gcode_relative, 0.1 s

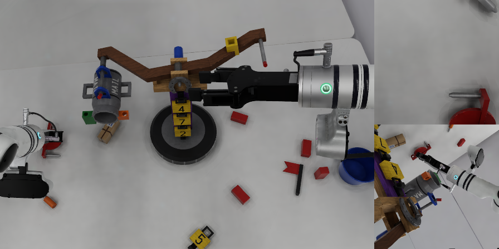R 388 -87 351, 29 92 -27, -80 39 45, 50. L 502 254 36, 51 5 -86, 12 99 12, 22. Camera 93 -28 799, 46 -5 -89, -11 -99 0

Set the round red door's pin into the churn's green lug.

T1 G91 G1 X0.0 Y0.0 Z0.0 A0.0 B0.0 C0.0 S49.1
T2 G91 G1 X0.2 Y-1.3 Z12.9 A0.2 B-0.2 C-0.2 S10.8
